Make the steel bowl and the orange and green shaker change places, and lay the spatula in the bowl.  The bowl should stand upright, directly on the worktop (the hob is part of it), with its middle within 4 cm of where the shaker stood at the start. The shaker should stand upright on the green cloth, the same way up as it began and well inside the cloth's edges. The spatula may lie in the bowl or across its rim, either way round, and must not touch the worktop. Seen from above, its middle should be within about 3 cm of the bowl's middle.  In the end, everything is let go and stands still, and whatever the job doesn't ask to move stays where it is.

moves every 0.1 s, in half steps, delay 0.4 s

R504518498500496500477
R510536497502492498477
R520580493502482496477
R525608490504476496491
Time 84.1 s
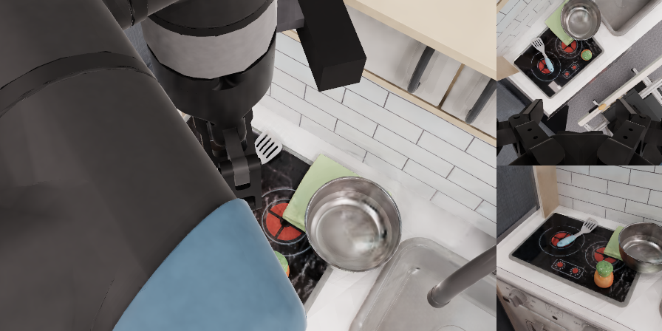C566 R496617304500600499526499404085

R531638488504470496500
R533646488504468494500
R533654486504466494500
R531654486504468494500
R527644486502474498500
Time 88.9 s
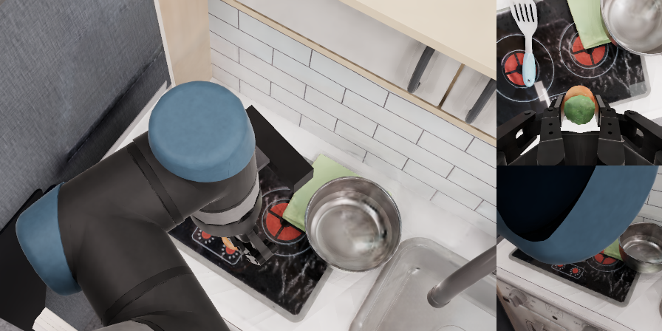C566 R492681312506600505567500426034

R460528533
R485516515
R495506508
hold
hold
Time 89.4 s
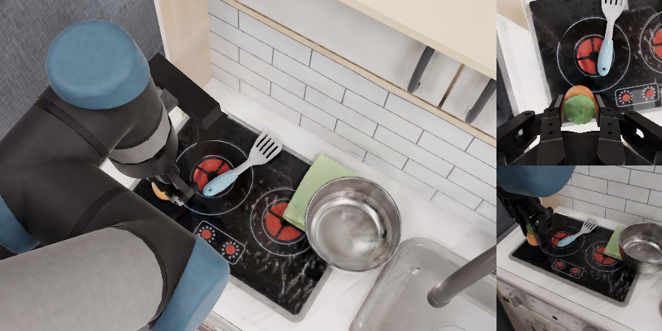C566 R474686326506600506573500431034

hold
R502510502
R500520500
R500524500
R498518498
R498510498500498502526
R498504496500498502526
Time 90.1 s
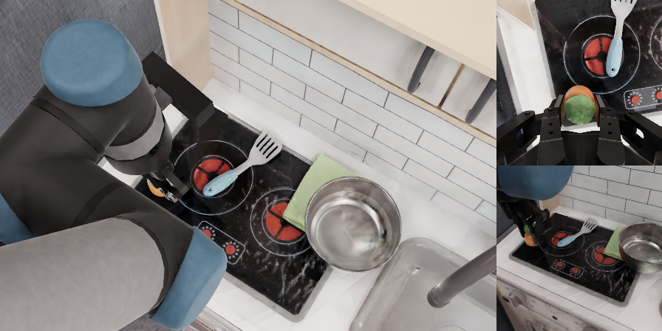C566 R473688327506600506573500431034

R498502496500500500526
R498502496500500500520
R498502496500500500508
hold
hold
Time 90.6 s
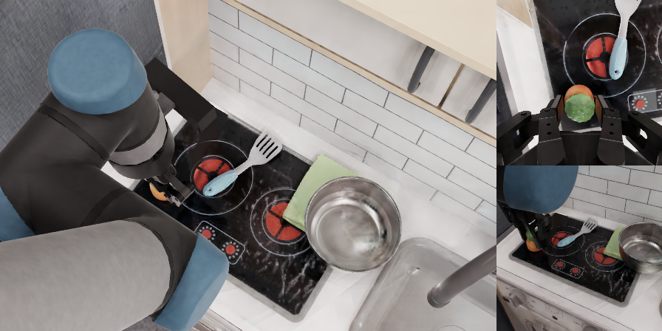C566 R474690327506600507573500432052

hold
R500486500
R498470498
R498434496
R498410496
R539414487500496496480
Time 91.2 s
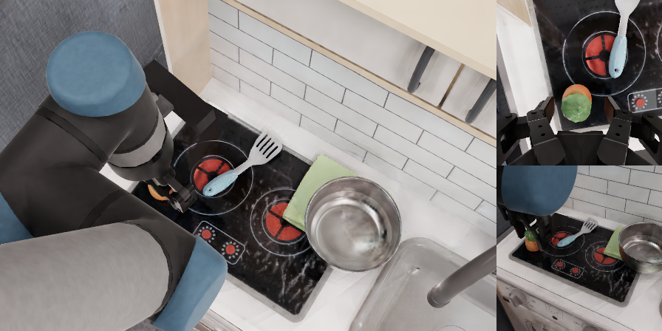C566 R473690326506600506573500432060

R578438476499492492480
R618472465499486488480
R628490463499486486494
R634502462499484484500
R633504460499486486500
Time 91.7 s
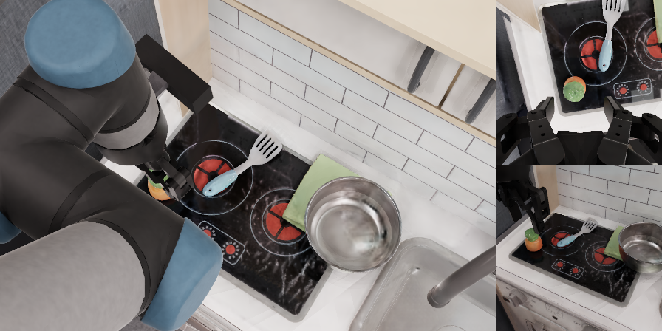C566 R478675323507600506575498433046

R620504465499486488500
R608506468499488490500
R577504478499490492500
R555502484500494494500
R526498494
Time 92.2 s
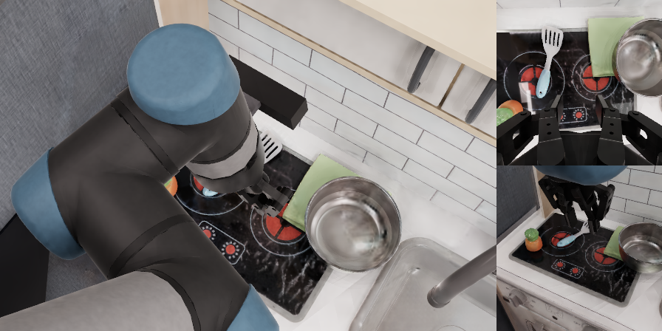C566 R507674315517598507581490442040

R514498499
R506498502
R506498502
R504498502
R504498502
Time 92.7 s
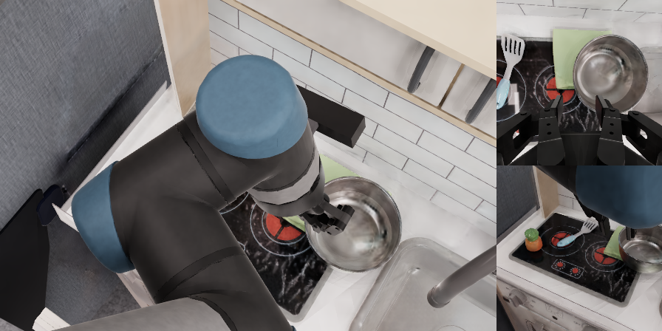C566 R517675311520598507583486446040

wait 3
R507512514500500500490
R512526525500500500490
R517544537500500500490
R517550537
R514546527
R509538513
R504520504
